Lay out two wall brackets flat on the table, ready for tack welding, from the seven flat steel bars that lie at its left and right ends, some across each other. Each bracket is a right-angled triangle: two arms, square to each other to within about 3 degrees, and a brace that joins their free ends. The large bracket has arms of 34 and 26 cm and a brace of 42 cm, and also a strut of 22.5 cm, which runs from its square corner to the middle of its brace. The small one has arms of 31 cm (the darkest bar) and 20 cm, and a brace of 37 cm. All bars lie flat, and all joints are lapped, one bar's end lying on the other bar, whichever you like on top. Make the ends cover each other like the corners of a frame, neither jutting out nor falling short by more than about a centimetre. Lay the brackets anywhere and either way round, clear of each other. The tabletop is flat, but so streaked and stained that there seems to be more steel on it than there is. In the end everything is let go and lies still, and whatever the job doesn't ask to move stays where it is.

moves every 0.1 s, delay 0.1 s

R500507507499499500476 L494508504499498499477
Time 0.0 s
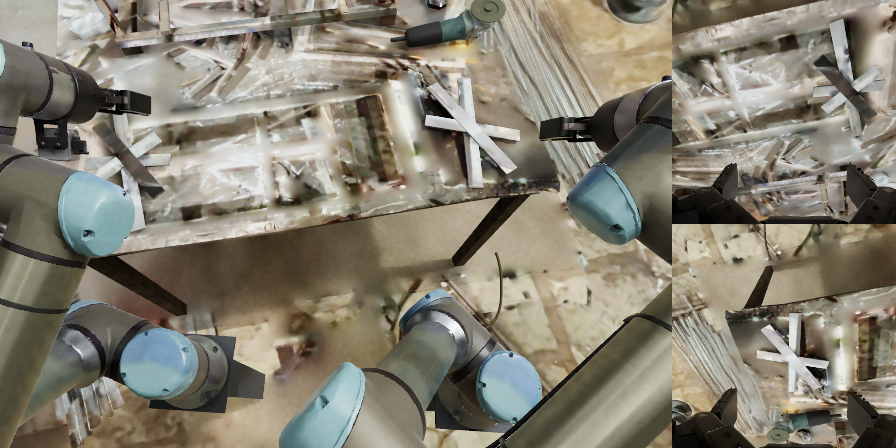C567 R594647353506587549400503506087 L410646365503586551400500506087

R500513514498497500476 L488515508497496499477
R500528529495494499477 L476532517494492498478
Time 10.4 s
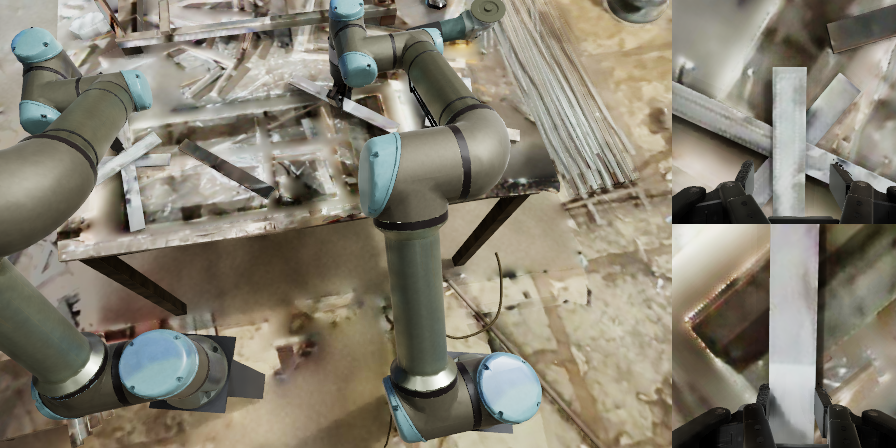C567 R505746447500600500448500414038 L360733404500600500567501426064

R500509500 L500508500
R500518500 L500517500
R500520500 L501531499
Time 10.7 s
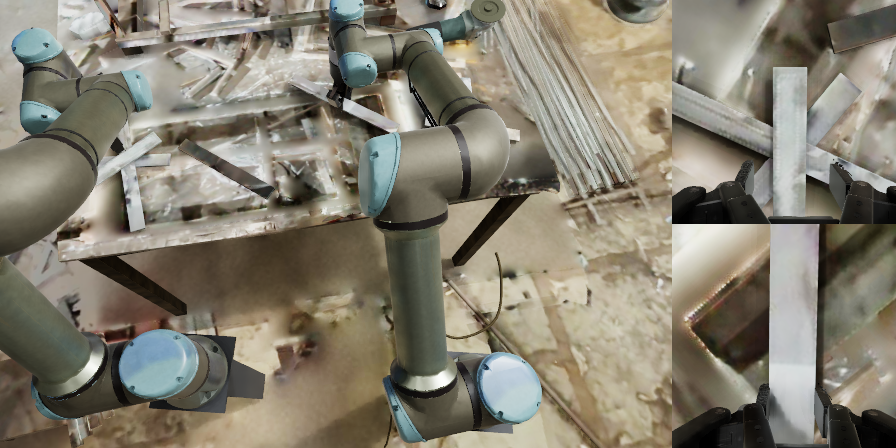C567 R505749447500600500448500414038 L360735404499600500567501426064

R500515500 L501539499
R500507500 L501536499
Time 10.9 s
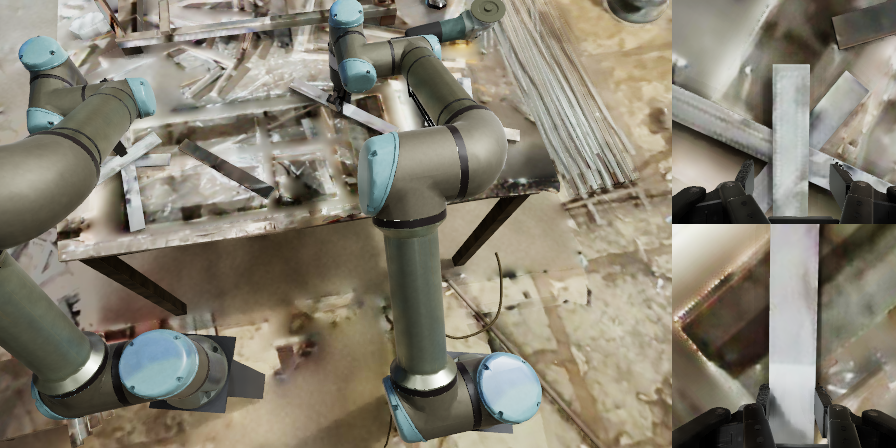C567 R505752447500600500448500414038 L360742404499600500567501426064

R500504500 L501528500
L501517500
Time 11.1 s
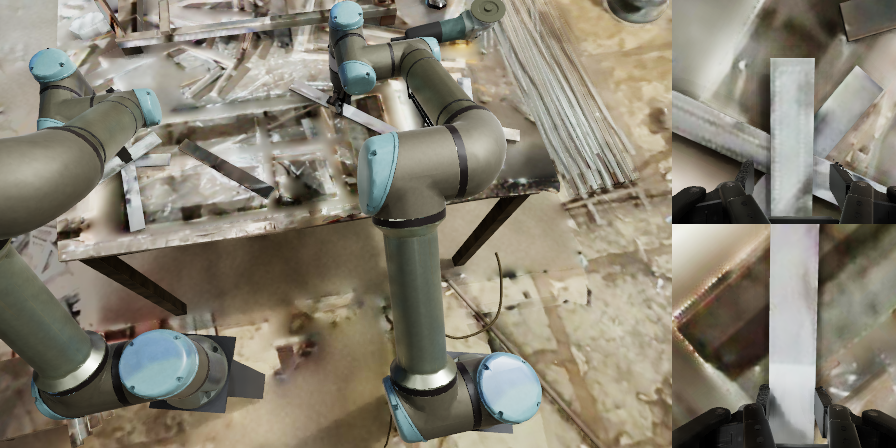C567 R505753447500600500448500414038 L360746404499600500567501426064

L501513499
R500500500500500500514 L501506499
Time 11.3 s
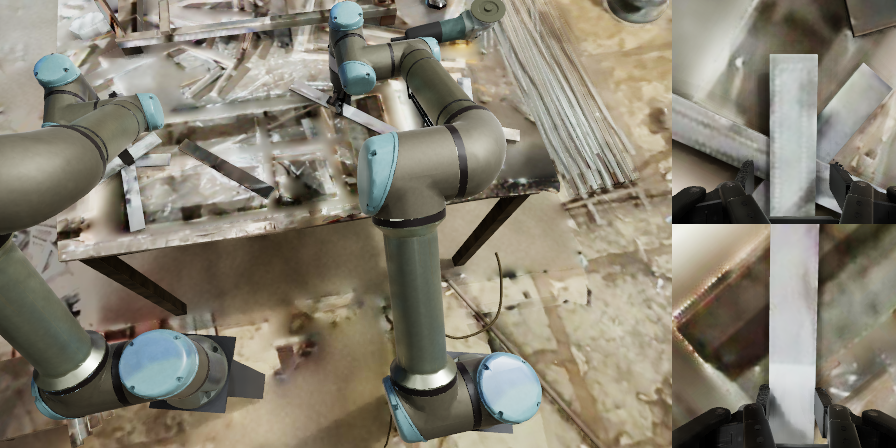C567 R505753447500600500448500414038 L360749404499600500567501426064

R500500500500500500513 L501503499
R500500500500500500513 L500501500500500500495
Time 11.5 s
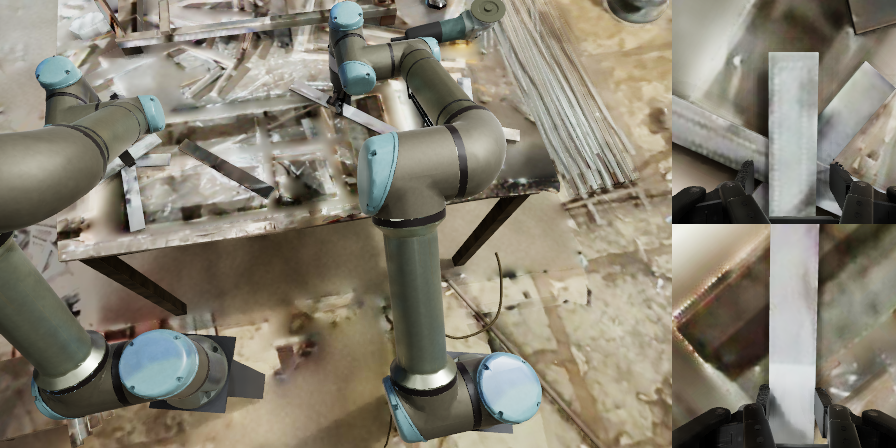C567 R505753447500600500448500414039 L360750404499600500567501426064

R500500500500500500510 L500501500500500500495
R501490500 L500501500500500500490
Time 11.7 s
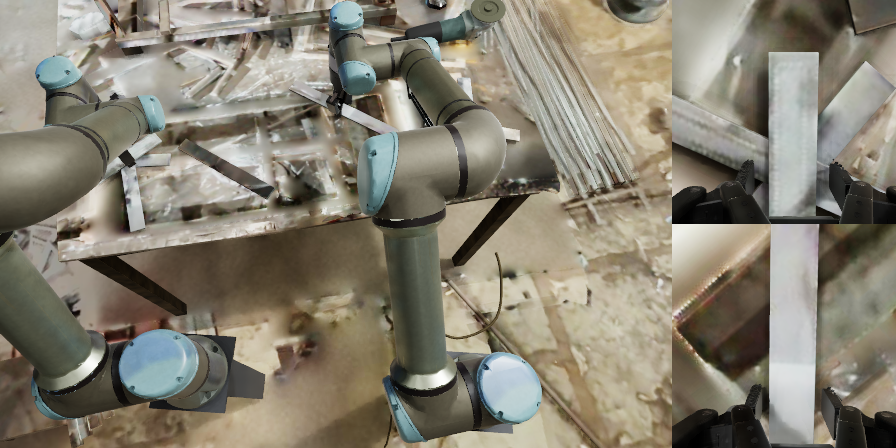C567 R505753447500600500448500414051 L360750404499600500567501426061

R502480500 L500500500500500500494
R517464498500499500513 L500500499500500500489
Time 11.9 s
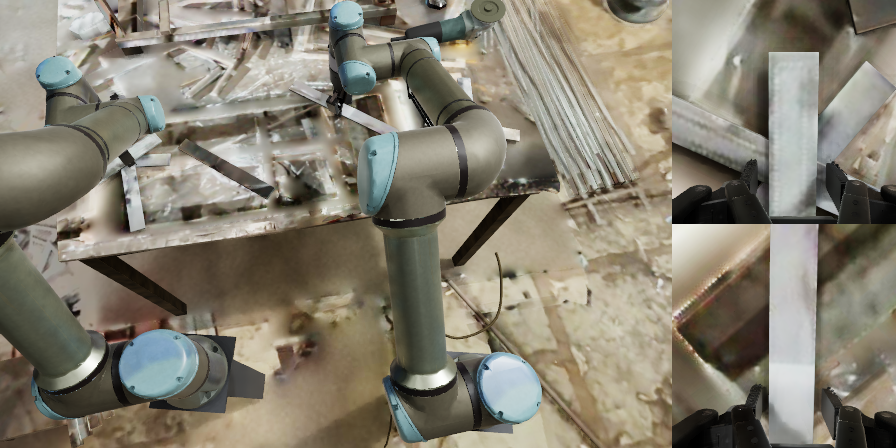C567 R505752447500600500448500414051 L360751404499600500567501426056

R530456496500498500513 L500500499500500500494
R551460492500495500513 L500500499500500500460
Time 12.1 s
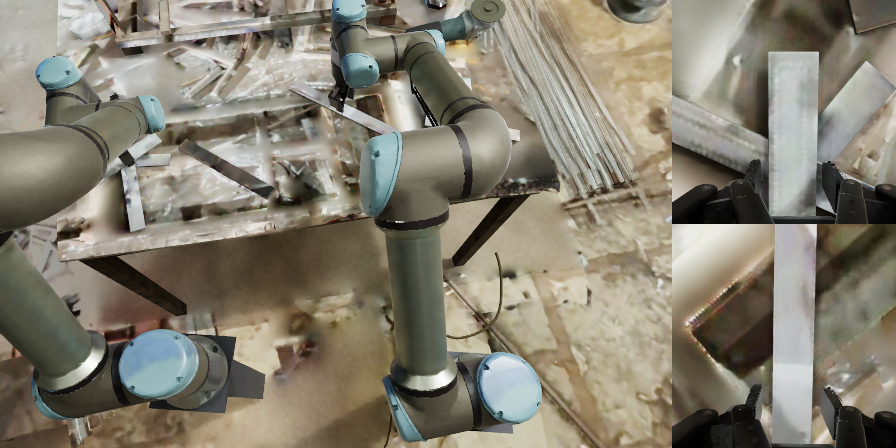C567 R510743446500600500449500414062 L360751404500600500567500426048

R561469490500494500500 L500499501500500500460
R571482488500492500500 L501489502500500500460
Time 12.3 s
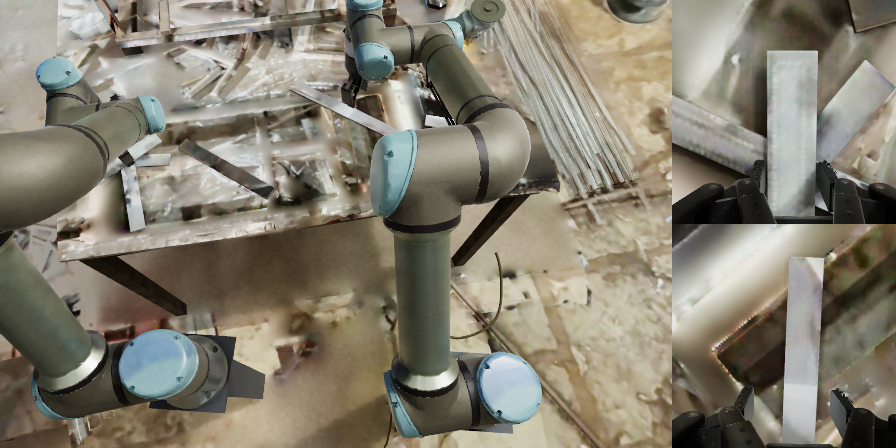C567 R517738445500600500451500413064 L360751404500600500567500426043

R571489488500492500500 L503479503500500500461
R572496488500492500500 L521469515500497500461
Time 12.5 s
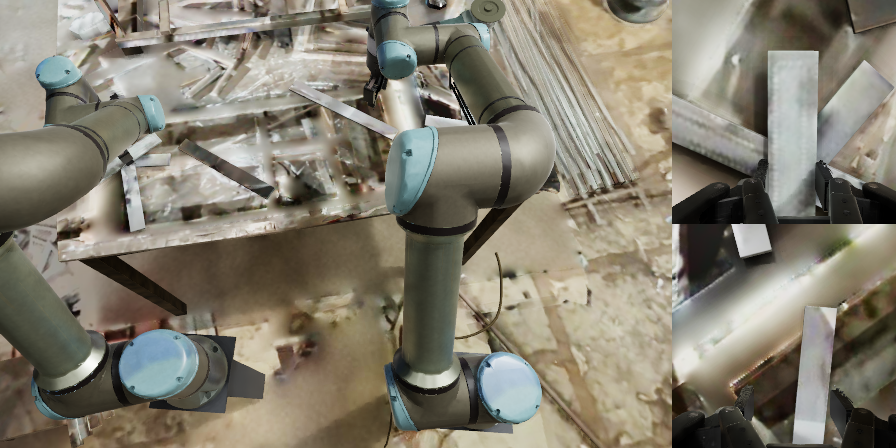C567 R534735442500600500457500410064 L360748404500600500567500426040

R572498488500492500500 L538468526500494500461
R573498488501492500500 L555477539500490500490
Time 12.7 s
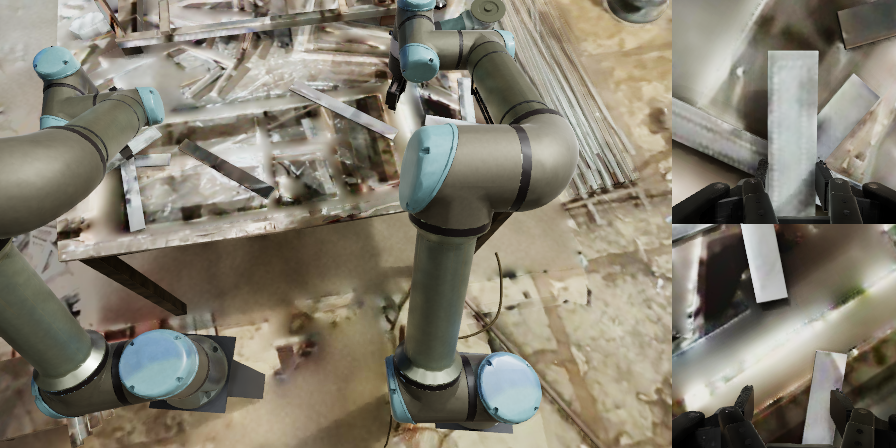C567 R543735440500600500460500408064 L364744407500600500569500428040

R573498488501491500500 L560487542501489500490
R573498488500492500500 L564497545501488500490
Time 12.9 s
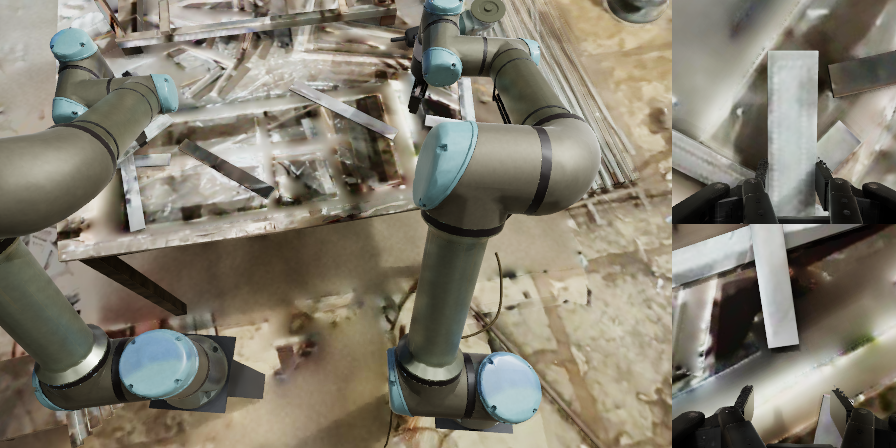C567 R560735437500600500467500406064 L377739415500600500575500434040

R572499488500492500500 L564500543500488500490
R568499489500493500500 L560509541500488500490
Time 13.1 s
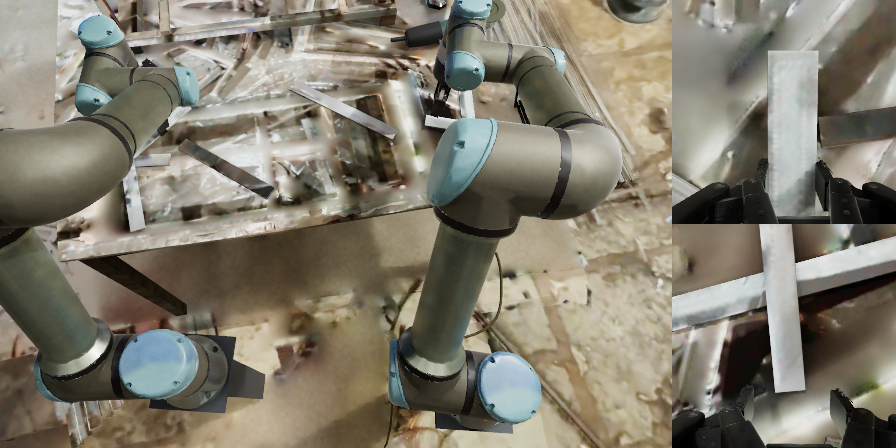C567 R573735434500600500471500404064 L389739423500600500580501439040

R565499489500492500500 L557516539500489500490
R550498492500494500500 L542520529500492500490
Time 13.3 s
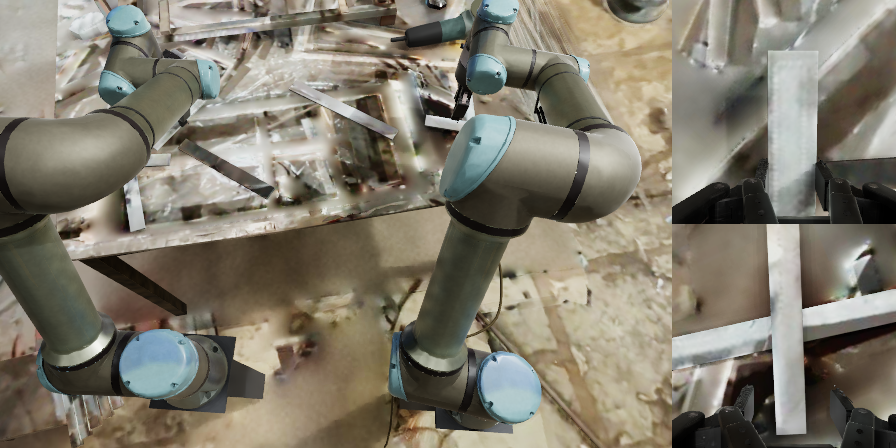C567 R585735432500600500476500403064 L400742429500600500584500445040

R537499494500496500500 L530517522500495500490
R517498497 L513510509
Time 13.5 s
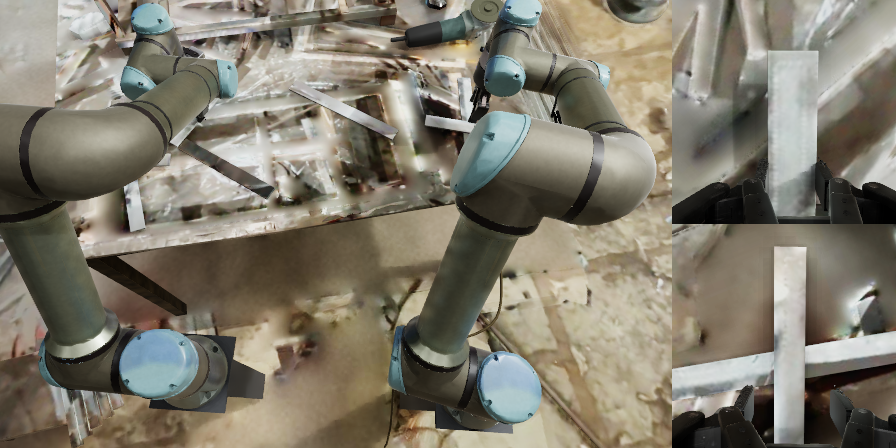C567 R591735430500600500479500402064 L405744433500600500586500448040

R507499499 L507504505
hold
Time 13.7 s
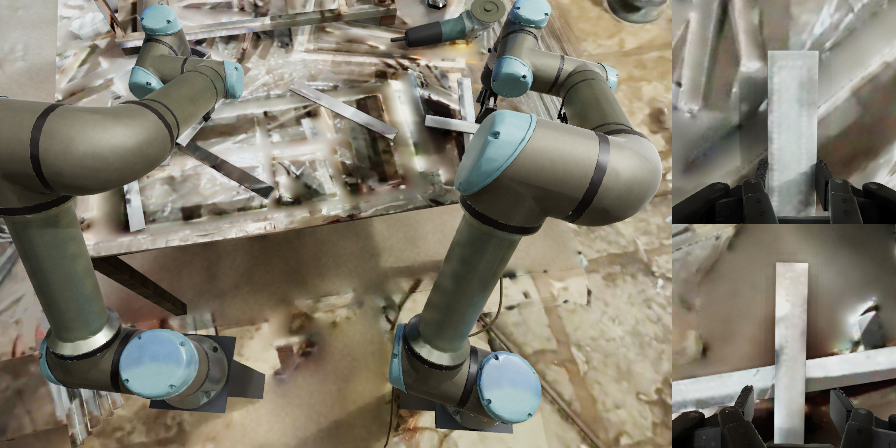C567 R595735430500600500479500402064 L408746435500600500586500449040

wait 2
R500507500 L500509500498500501490
R500515499 L500517500496500502490
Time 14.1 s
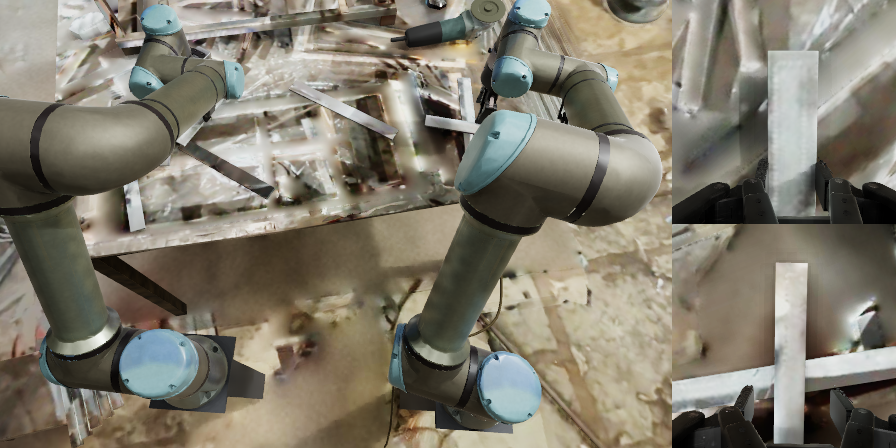C567 R595735430500600500479500402064 L408746435499600500586500449040

R501530498 L500519500497500502490
R501539498 L500514500
